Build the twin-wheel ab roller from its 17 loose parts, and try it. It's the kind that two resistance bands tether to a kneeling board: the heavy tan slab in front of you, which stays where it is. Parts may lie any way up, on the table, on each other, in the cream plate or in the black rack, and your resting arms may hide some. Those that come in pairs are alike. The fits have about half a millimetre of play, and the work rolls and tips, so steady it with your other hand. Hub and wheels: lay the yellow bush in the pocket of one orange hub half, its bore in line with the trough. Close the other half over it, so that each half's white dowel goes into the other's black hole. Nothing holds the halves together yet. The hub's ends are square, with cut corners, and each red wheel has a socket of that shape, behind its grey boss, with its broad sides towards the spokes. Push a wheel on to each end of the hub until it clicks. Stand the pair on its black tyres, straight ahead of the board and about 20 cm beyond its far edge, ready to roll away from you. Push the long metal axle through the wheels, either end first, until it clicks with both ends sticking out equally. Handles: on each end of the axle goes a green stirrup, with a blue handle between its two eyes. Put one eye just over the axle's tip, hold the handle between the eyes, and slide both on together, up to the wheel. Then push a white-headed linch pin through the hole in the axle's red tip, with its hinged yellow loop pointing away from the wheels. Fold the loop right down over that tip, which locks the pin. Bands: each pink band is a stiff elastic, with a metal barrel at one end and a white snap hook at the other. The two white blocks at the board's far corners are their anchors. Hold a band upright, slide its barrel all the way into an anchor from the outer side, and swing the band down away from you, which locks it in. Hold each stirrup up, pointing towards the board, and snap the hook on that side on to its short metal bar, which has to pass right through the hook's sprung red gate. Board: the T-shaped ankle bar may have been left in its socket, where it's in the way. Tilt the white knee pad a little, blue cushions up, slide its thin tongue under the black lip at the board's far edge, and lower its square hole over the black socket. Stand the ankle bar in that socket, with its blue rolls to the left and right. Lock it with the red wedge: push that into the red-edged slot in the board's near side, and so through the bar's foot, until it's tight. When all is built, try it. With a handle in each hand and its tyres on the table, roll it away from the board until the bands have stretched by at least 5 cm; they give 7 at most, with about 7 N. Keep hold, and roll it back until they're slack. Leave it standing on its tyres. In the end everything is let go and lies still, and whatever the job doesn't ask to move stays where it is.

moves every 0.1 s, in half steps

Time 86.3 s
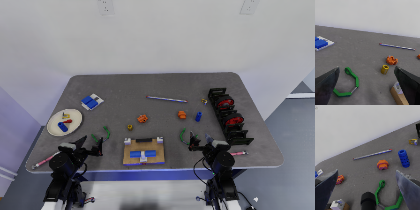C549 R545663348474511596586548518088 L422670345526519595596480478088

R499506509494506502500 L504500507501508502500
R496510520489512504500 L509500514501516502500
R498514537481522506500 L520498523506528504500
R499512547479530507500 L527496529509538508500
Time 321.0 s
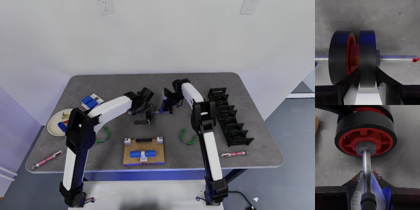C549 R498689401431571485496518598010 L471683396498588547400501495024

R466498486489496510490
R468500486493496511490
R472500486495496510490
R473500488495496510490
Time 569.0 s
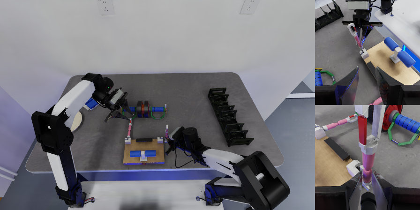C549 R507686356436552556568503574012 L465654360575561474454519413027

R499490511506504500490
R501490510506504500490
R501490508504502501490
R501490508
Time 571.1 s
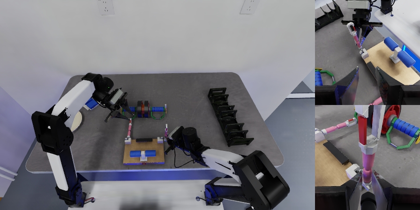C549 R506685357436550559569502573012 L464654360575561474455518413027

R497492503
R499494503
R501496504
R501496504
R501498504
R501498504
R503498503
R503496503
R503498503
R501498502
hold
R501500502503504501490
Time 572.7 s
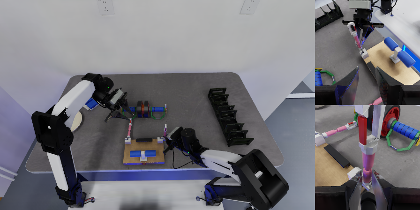C549 R505684357437548561570502572012 L464654360575561474455518413027

R492498501
R491498503
R488498502498502501490
R488500502496500501490
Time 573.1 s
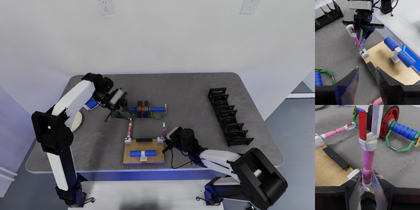C549 R504684357438548562571502570013 L464654360575561474455518413027

R489500499494498502490
R493500498
R493500498
R492500496
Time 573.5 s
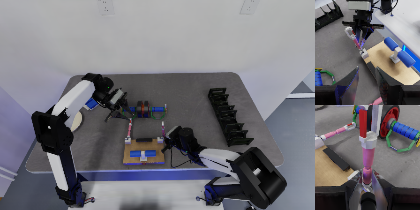C549 R503684358438549561571503570013 L464654360575561474455518413027

R494500496
R494500496
R494500496
R497502497
R497502497
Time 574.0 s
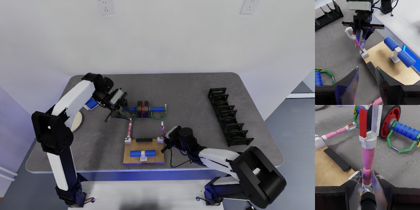C549 R503684358437549561571503571013 L464654360575561474455518413027

R496500495
R497500497
R497502497
R497500497
R499500496
R499502496
R499502496
R499502496504500505490
R501502496507500508490
R502500495512498511490
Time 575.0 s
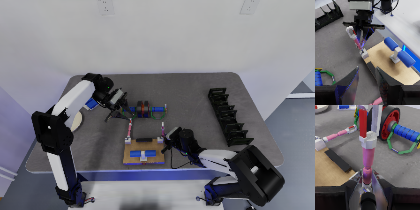C549 R503684357435544562571503571013 L464654360575561474455518413027

R505502496515498512490
R503502497511500509490
R500500500506502504490
hold
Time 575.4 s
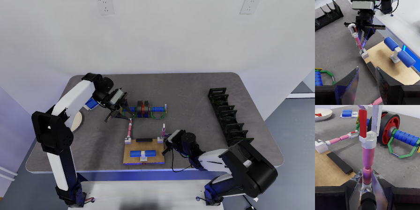C549 R502684357433537564570503572013 L464654360575561474455518413027

R503502501
R504502501
R504502501
R503502501
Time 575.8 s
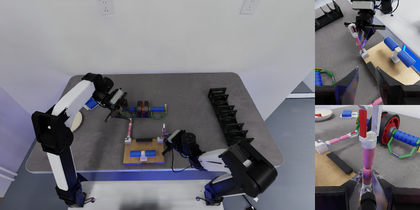C549 R502684357433537564570503572013 L464654360575561474455518413027

R503502501
R503502501
R503502501
R503502501
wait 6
R500502500
R497502499503500501490
R494502500
R490502501
R488502502496502501490
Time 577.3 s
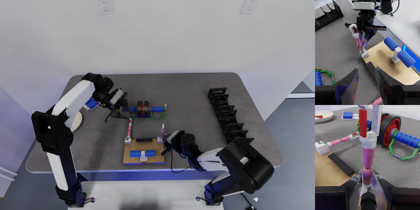C549 R501684356432535564569503572013 L464654360575561474455518413027

R491502503494502500490
R490502501497502499490
R491502499501500497490
R489502499
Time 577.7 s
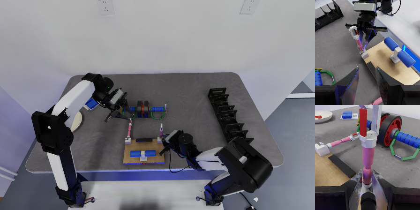C549 R499684357433535565570503571013 L464654360575561474455518413027

R489502499
R494502500
R496502499
R496502499
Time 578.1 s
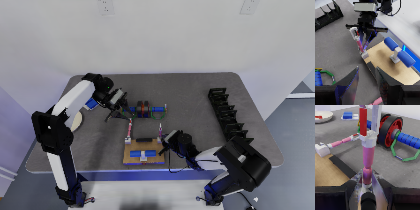C549 R499684357433535565570503571012 L464654360575561474455518413027

R496502499
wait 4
R497502499
hold
R497502499
R497502499
R497502499
R497502499
R497502499
R497504503487498500490
R496504506478498499490
R495506510468498498490
R496508512461498498490
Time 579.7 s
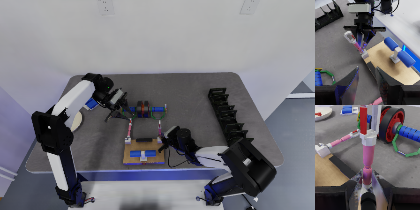C549 R498684359433545559570513570012 L464654360575561474455518413027

R498510511458498500490
R497510510457498498490
R497510510457498498490
R498510507457498498490
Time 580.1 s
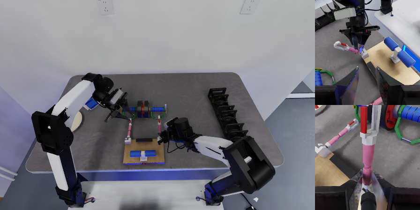C549 R498686361433560544570532564012 L464654360575561474455518413027

R500510506460498499490
R502512506460498499490
R502512506458498500490
R502512506457500498490
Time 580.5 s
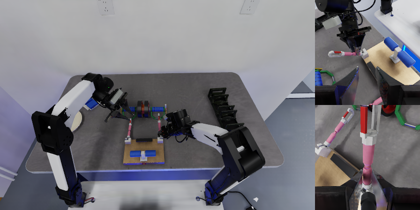C549 R498688364433570526570548553012 L464654360575561474455518413027

R501512504457500498490
R503512503460498499490
R503514503460498499490
R503514501460498499490
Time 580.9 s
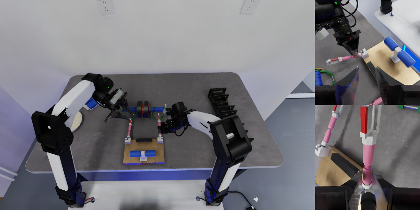C549 R498691365434575506571560537012 L464654360575561474455518413027

R503514501460498499490
R503514501460498499490
R502514499460498499490
R502512499460496499490
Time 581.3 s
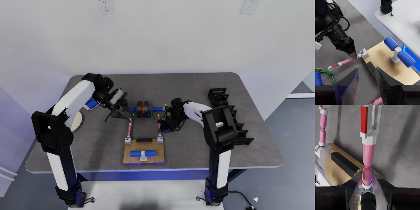C549 R498694366435574485572567519012 L464654360575561474455518413027

R501512497460496499490
R501512497462496500490
R501510497468498500490
R501508497473498501490
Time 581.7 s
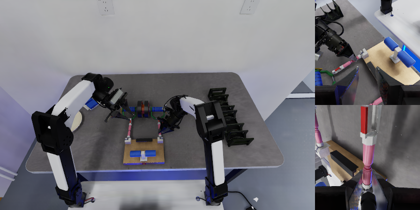C549 R498696365436569467573569503012 L464654360575561474455518413027

R501504497485498501490
hold
R500500500498500501520
R501500502500500500520
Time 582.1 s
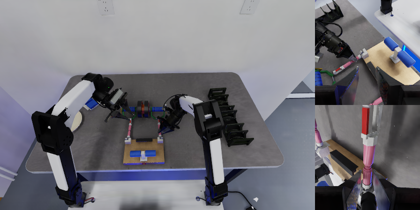C549 R499697366436568465573569501023 L464654360575561474455518413027

R500500500499500503514
hold
R497498497
R496498495
R496498495
R496498495
R496498495
R496498495
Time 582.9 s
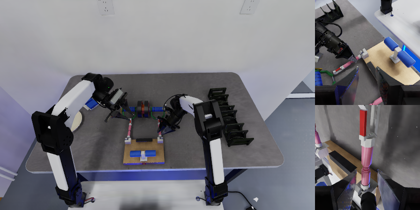C549 R499697366436568465573569501030 L464654360575561474455518413027

R497496497
R497496497
hold
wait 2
R508488504 L494504506498492501500
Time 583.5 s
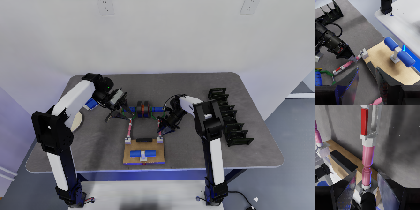C549 R498697366435567464572569501030 L464654360575561474455518413027

R518478509 L486508513498484501500
R520464504503492503500 L475510526496472501500
R520456495506486506500 L469510532496464499500
R504454475510476511500 L466512537494458500540
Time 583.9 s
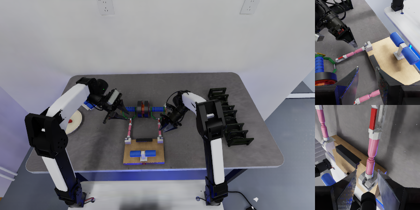C549 R502691366435566462570572506030 L459658363578561485471514405034

R494452464513470514500 L465512540494458500540
R485456456517464518500 L465512540494458500540
R480458454517464519500 L463514540494456500521
R480464454518464521523 L461514541494456502508
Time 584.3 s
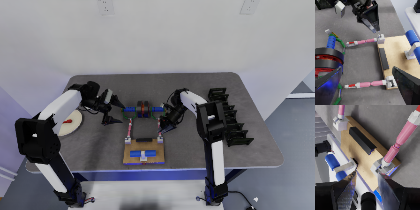C549 R499683359438564455558577528036 L453661369579561503498507400081

R483468455518464521523 L462514543494456502500
R483472455517464519512 L462514543494456502500
R482474453517464519500 L459514541494456502500
R482480453518464521500 L457512542494456502500
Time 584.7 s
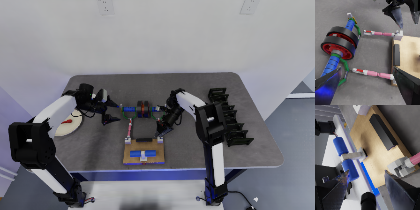C549 R495679351441562447540579548053 L446665375575563520525501403081

R483484455518464521500 L458512544494454502500
R483488455518464521500 L460512543496454501500
R483490455516464522500 L458510544496454501500
R483494457515464520500 L456510545496456501500
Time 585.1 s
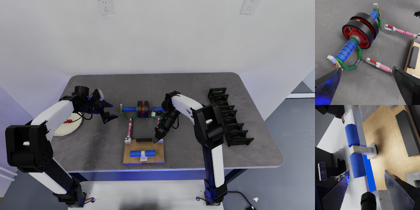C549 R491678343447560441517576562053 L439669381566566536551496414081

R483498457517466519500 L456510545496456501500
R488500464514472516500 L455510543496454501500
R489502474513478514500 L455508543496454501500
R495502487507488508500 L454508543497454503500
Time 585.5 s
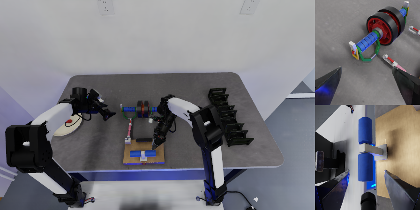C549 R489678337451560437500573569053 L432673387555569547570492429081

R499498496505494502500 L454508543497454503500
L454512543496454501500
L454514543494454502500
L454514543494454502500
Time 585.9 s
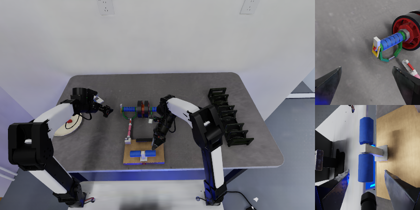C549 R489679336452560436498572570053 L424678394538574556588489454081

L452510544496452501500
L452506546499452503500
L452504546499454503500
L454506543499454503500
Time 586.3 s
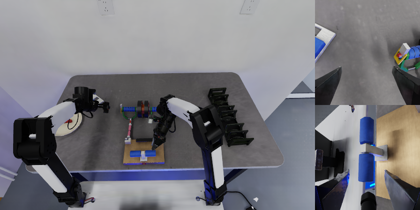C549 R489678336452561437497571570053 L416682400520578559598489481081

L454506543499454503500
L454506543497454503500
L453508542497454503500
L454510539496454501500
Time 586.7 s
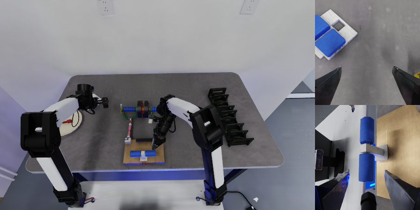C549 R489678336452561437497571570053 L408685407503581558599490509081

L454512537496454501500
L454510537497454503500
L454510537495452504500
L453510535495452504500
